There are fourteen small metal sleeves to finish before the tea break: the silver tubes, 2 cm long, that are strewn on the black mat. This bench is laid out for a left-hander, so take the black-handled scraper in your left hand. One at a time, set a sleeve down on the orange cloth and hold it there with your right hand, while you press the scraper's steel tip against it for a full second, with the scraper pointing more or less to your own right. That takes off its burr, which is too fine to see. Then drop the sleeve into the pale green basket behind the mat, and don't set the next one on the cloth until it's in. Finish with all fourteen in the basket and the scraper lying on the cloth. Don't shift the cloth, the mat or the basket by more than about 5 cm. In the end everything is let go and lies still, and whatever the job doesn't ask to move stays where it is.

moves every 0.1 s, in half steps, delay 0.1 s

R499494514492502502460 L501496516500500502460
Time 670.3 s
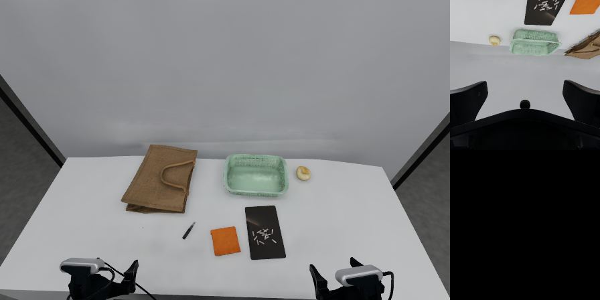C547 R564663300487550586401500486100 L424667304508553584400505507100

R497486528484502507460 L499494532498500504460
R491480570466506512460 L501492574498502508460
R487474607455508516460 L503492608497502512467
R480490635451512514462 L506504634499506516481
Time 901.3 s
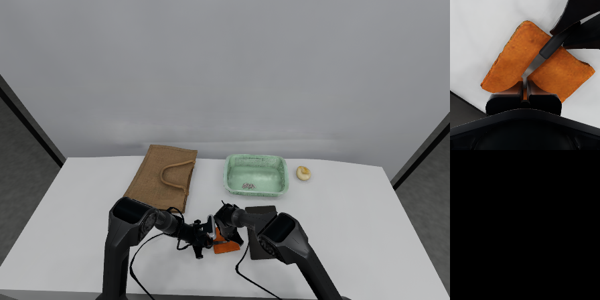C547 R499745349504600503428501569004 L481742344552585507488499599013

L496508498
L496508498
L496506498
L496506496
L496506496
L498506496
L496506498
L496506498
L496504498
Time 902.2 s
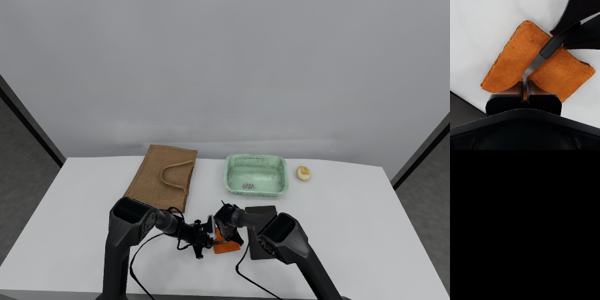C547 R499745349504600503428501569004 L481743344552585507488499599013

L498504498
L496504498
L498504498
L498504498
L498504498
L498502498
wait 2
R500492500 L496484498502498500490
R500486500 L494466498504498498490
R506474508 L488468495
R515462515 L486470493502496498490
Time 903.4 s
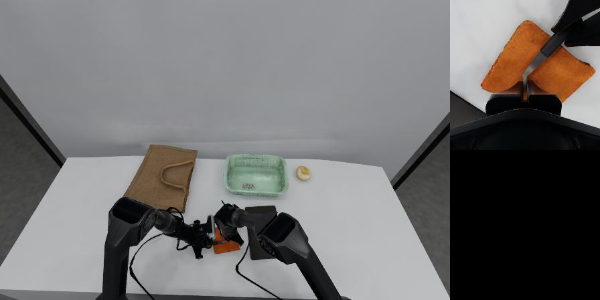C547 R499745349504600503428501569004 L480742343551586507487499599013

R532444551504492500498 L494474496
R550430590508484502498 L496480498
R562418627514470503498 L500480504504500494490
R565414645518456503498 L504476508504500494490
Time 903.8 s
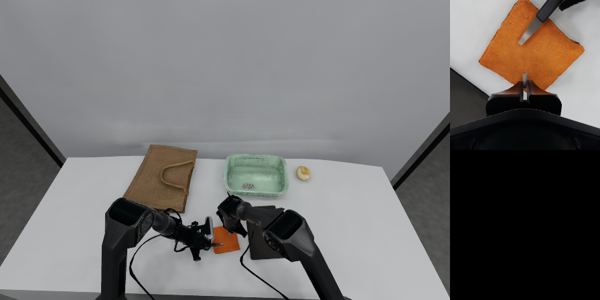C547 R503737358502600505424498565004 L478742342549587507486500599013

R565416653522444501498 L504476508504500494490
R563420655526438499498 L506480506504500494490
R567440657528438497498 L506488502
R569460655526438493498 L506492500
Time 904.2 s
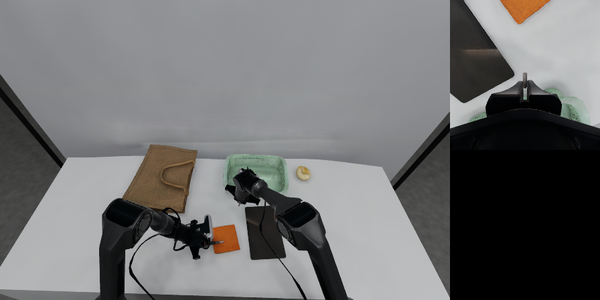C547 R513724384496598519409489539004 L478740343550586509486498599013

R567496643522446491498 L504496500
R564522629520452491498 L502498502
R548554594514466493498
R533572565510476496498
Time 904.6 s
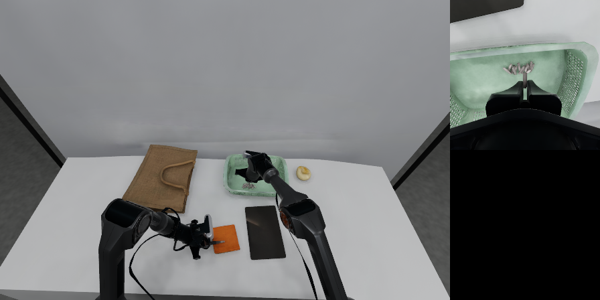C547 R524724408492595530401489510004 L479739342552585509486498599013

R518564535504486498498
R505546524504492500498
R501518518504496502498
R501498516506498502498
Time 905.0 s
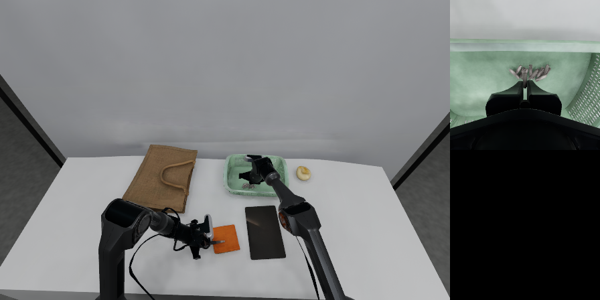C547 R527736413492595530400491502004 L479739343552585509486498599013

R503490514506498502498
R505488512
R505488512
R504490510
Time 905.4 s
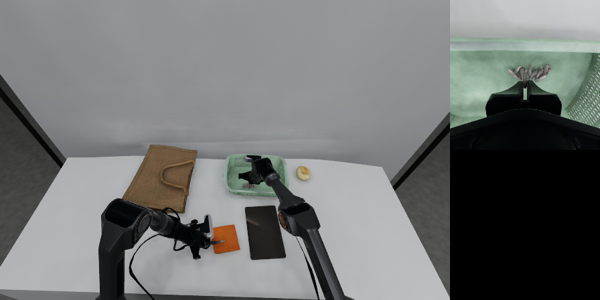C547 R527737413491595530401490502004 L479739343552585509486498599013

R504490508
R502492506
R500492504
R498494502
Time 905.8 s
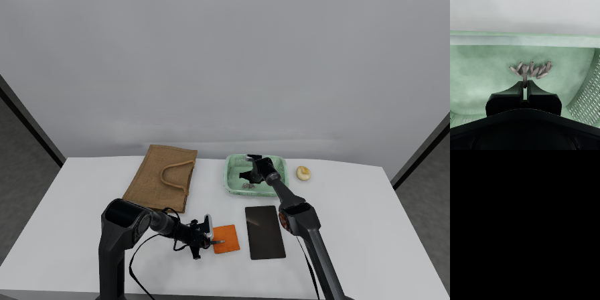C547 R527736414491594532401490501004 L479739343552585509486498599013

R498496500
hold
hold
hold
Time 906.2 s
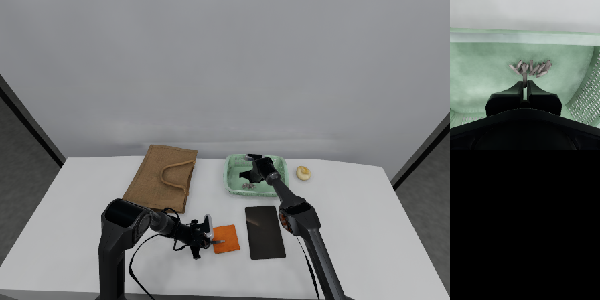C547 R527736415491594532401490501004 L479739343552585509486498599013

hold
hold
R500500500500500500518 L518500507500494498490
R500500500500500500518 L535500516500490496490
R500484498500500500511 L551502526500482494490
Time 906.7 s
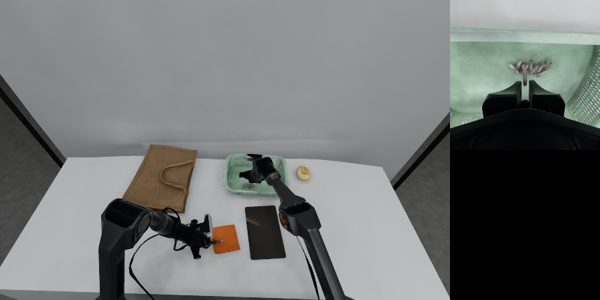C547 R527736415491594532401490501014 L480739343552585510484498599013

R500470498 L561506529500476494490
R503436486 L551512526500478496490
R507412474 L535518520500484498490
R512408457 L519520513500492500490
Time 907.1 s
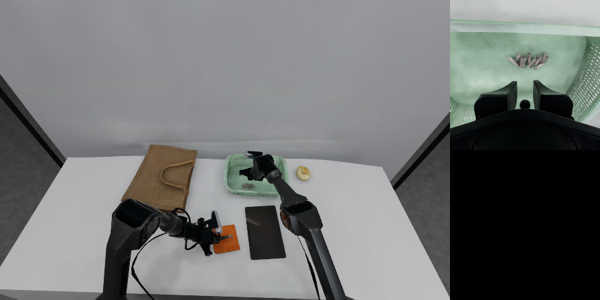C547 R527729414490594533401489501020 L488740347554583515473500596013

R516416447 L508520506
R516446449 L504512504
R510468461 L506506502
R505488480 L506502502
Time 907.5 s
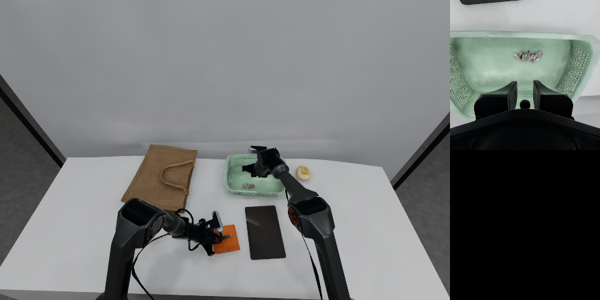C547 R529714407490594532401489501020 L489742348554583517470500595013

R504500492 L506502502
R500504498 L506502502
R500506498 L506502502
R500504498 L504502502
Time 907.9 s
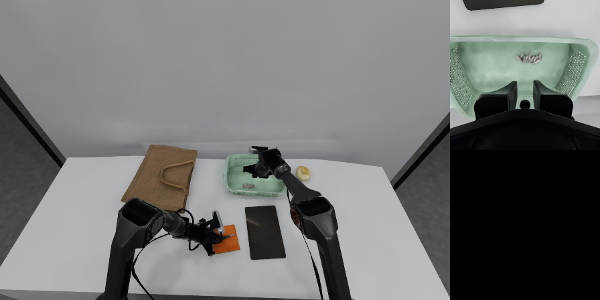C547 R530713405490594532401490501020 L489742348554583517470500595013

R500504498
hold
L500502500500500502514
L500502500500500500514
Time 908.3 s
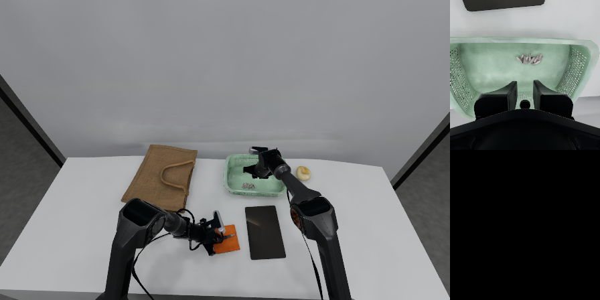C547 R530714405491594532401490501020 L490742348554583517470500596014

L500500500500500500511
hold
hold
hold
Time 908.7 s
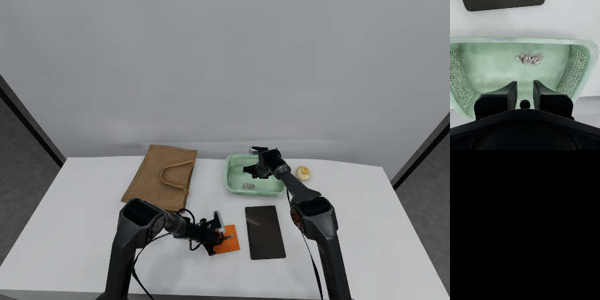C547 R530714405491594532401490501020 L490742348553583517470500596025

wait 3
L496486498
L494474498
L476452491
L455438484
L439442477
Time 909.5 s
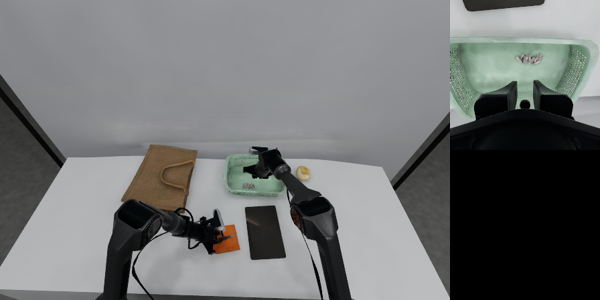C547 R530714405490594532401490501020 L489737348554582517471499596025

L431450477
L443466479
L457474482
L477486485
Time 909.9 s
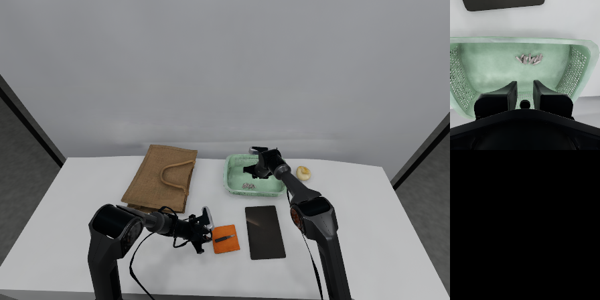C547 R530714405490594532401490501020 L480729346553583518471498596025

L489492486
L496496490
L496498490
L496498492
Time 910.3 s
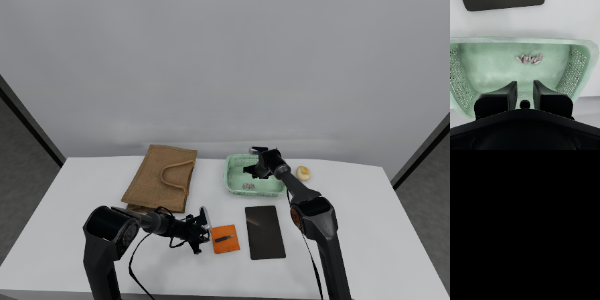C547 R530714405490594532401490501020 L478728345553583518471498596025

L496498492
L498498494
L500498496
hold
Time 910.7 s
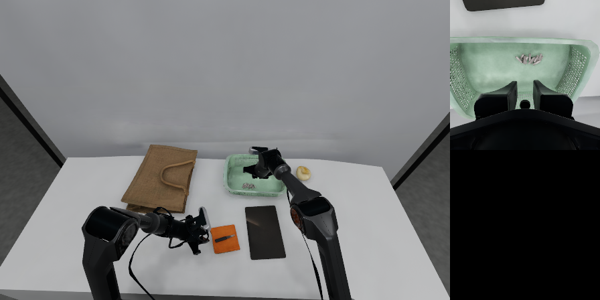C547 R530714405490594532401490501020 L478728344554583517471499596025

hold
hold
hold
hold
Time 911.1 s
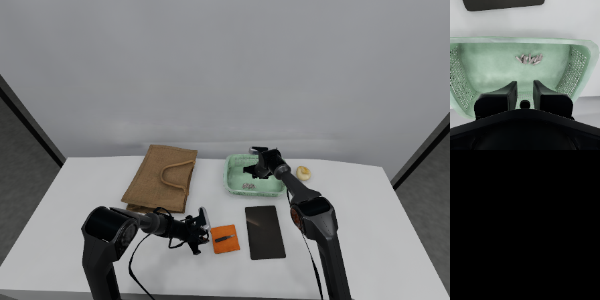C547 R530714405490594532401490501020 L478728344554583517471499596025

hold
hold
hold
hold
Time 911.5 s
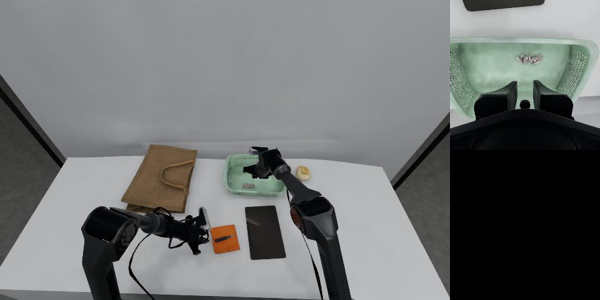C547 R530714405490594532401490501020 L478728344554583517471499596025

hold
hold
hold
hold
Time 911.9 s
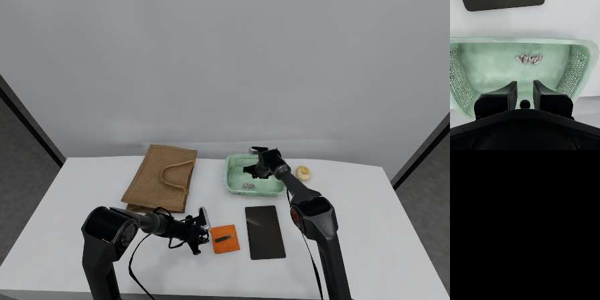C547 R530714405490594532401490501020 L478728344554583517471499596025

hold
hold
hold
hold
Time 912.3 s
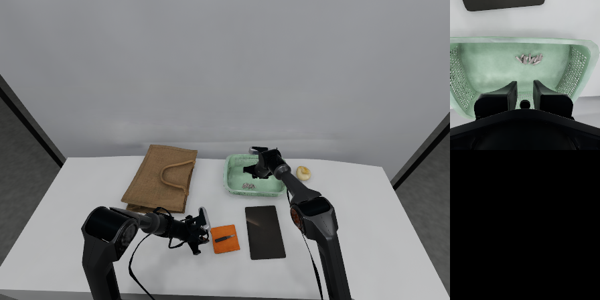C547 R530714405490594532401490501020 L478728344554583517471499596025

done
